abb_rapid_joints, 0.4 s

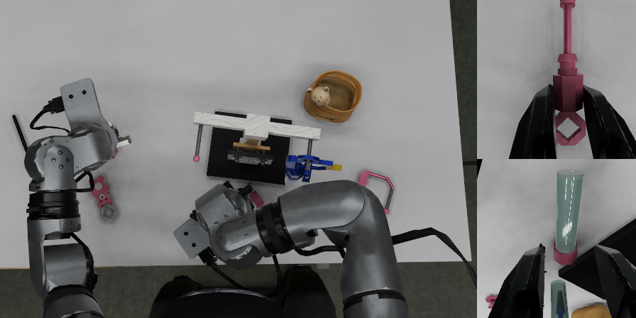R joints -79 -9 96 -6 -6 73 62, 211 -2 51, 12 -15 -98, 82 57 1, 38. L joints -43 34 -1 26 -82 71 59, 333 214 48, 32 8 -94, 31 -95 2, 22. Camera 109 0 1028, 18 0 -98, -1 -100 0
T_ROB_R: MoveAbsJ [-78.9,-9.0,96.0,-6.4,-5.6,72.7,62.3], vmax, fine, tool0;
T_ROB_R: g_MoveTo 38.2;
T_ROB_L: MoveAbsJ [-43.0,33.9,-0.7,25.7,-82.0,71.1,58.7], vmax, fine, tool0;
T_ROB_L: g_MoveTo 21.7;

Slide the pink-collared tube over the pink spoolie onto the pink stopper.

T_ROB_R: MoveAbsJ [-74.7,-8.0,97.1,0.3,-6.4,68.1,59.0], vmax, fine, tool0;
T_ROB_R: g_MoveTo 39.0;
T_ROB_L: g_MoveTo 0.0;
